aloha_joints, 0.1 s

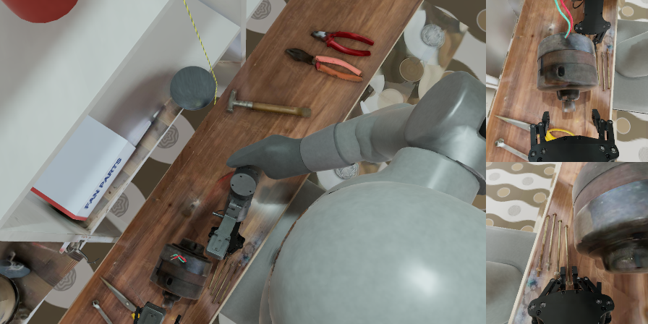R joints 11 8 -55 -49 -18 -12 42, 190 85 16, -17 70 -69, 97 23 0, 11. L joints 19 48 14 -86 7 -6 -56, 225 274 118, 11 -57 -82, -98 -19 0, 70. Camera 156 39 1238, 9 -14 -98, -84 -55 0
[0.335, 0.845, 0.239, -1.509, 0.114, -0.113, -0.971, 1.00, 0.185, 0.146, -0.967, -0.855, -0.318, -0.209, 0.739, 0.15]

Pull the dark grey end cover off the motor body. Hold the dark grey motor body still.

[0.335, 0.845, 0.239, -1.509, 0.114, -0.113, -0.971, 1.00, 0.190, 0.142, -0.968, -0.851, -0.319, -0.207, 0.741, 0.26]
